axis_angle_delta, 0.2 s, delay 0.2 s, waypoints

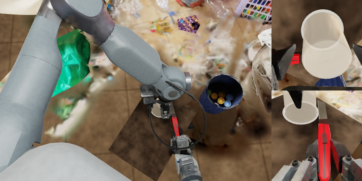R 341 -56 160, 65 52 -56, 69 -71 15, 21. L 385 38 188, 2 -2 -100, 80 60 1, 89. Camera 122 0 1187, 24 16 -96, 54 -84 0

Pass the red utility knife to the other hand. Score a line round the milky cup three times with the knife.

right position: 0.0 0.0 0.0; rotation: -0.16 0.32 0.93 0.1; gripper: 0.0
left position: -0.5 0.5 0.0; rotation: 0.02 0.03 1.00 32.9; gripper: 9.0
